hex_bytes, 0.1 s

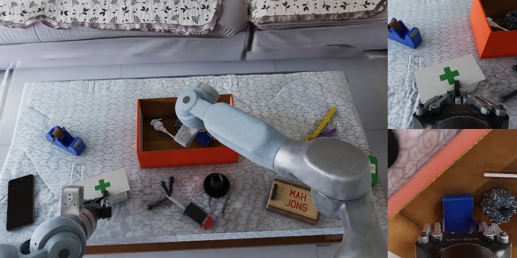R 45 946 576, 14 92 36, -81 -11 58, 50. L -238 890 328, 3 81 59, 100 0 -4, 10. Camera 967, 0 85 52, 100 0 0

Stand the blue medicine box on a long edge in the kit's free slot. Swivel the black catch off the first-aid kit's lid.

800800800800800800E9D8047FF8037457FD90BFFF
